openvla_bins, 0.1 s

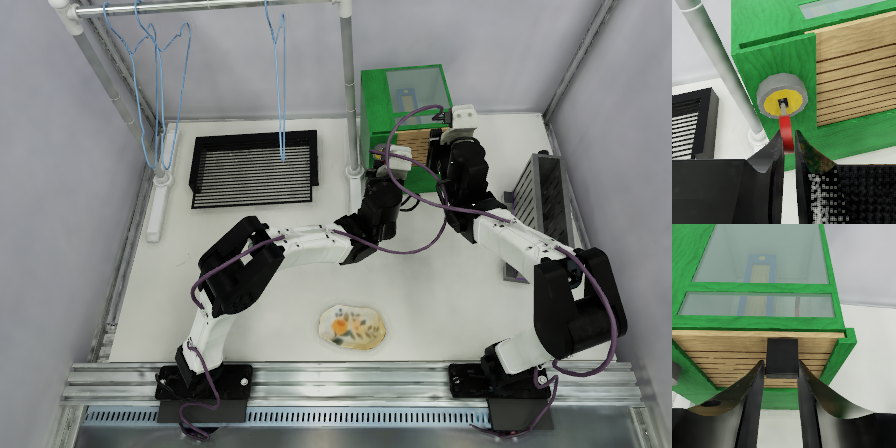R 222 -180 955, -7 -79 61, 100 -9 0, 24. L 104 -126 977, 10 -84 54, 99 13 2, 9. Camera 980, -4 -50 -87

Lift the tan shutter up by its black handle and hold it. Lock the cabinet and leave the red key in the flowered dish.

128 127 129 128 129 129 0 128 126 129 128 129 127 0
